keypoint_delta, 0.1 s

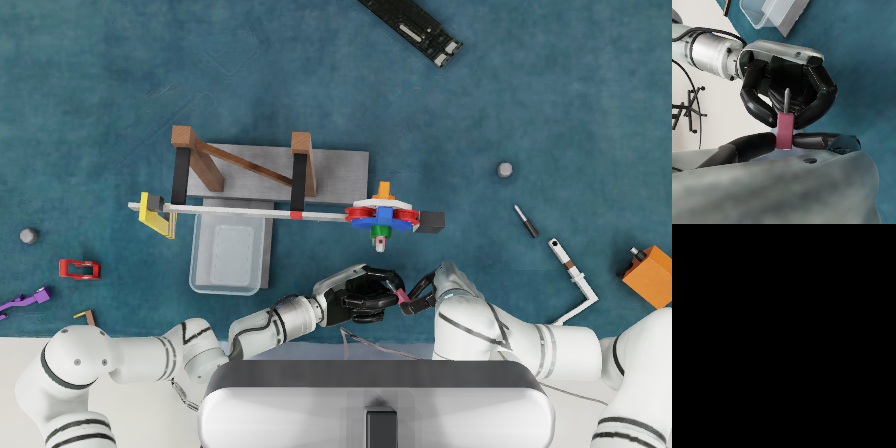R 105 1004 70, -75 65 -17, 47 69 55, 13, tips 3 106 104, -9 118 135, -14 82 80, -29 82 69, -48 84 66. L 95 1003 81, 82 -57 -3, 51 69 52, 13, tips -6 100 105, 14 112 134, 14 82 75, 29 81 63, 47 85 58. Camera 1135, 0 98 19, 100 0 0

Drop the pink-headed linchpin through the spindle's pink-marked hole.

R500500500491488490508512510t500500500i500500500m500500500 L500500500493491494506509507t500500500
